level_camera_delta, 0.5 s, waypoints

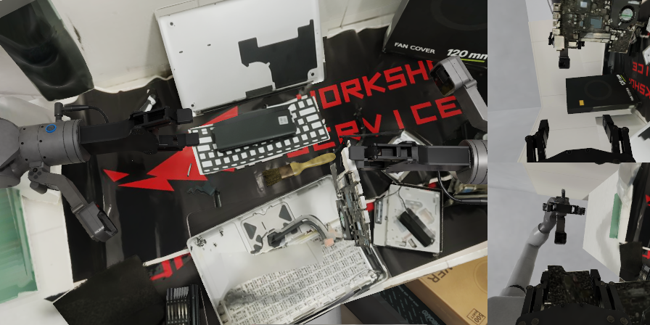R 144 542 194, -100 6 3, 6 98 16, 52. L -74 544 236, 99 -1 13, 1 100 1, 72. Camera 894, 0 95 33, 100 0 0

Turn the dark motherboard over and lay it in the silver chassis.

R497505498502499493459 L471482506498497501501
